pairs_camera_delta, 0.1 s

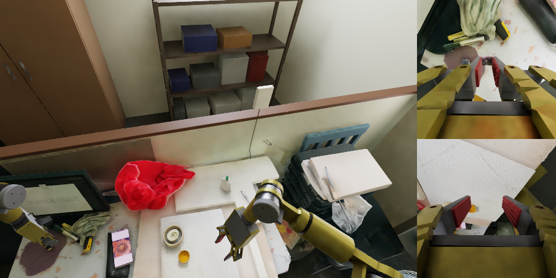R 53 408 737, -35 77 54, 46 64 -62, 57. L -609 393 769, -3 71 71, 81 43 -40, 18. Base. Camera 982, 2 -70 -72

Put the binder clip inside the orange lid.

R: position x=+0 y=+0 z=+0 rotation rx=-0.1 ry=-0.1 rz=-0.1 grip=+2 | L: position x=+24 y=-18 z=-9 rotation rx=+0.4 ry=+0.4 rz=+0.2 grip=-5 | base forward=+0 left=+0 turn_left=+0.0
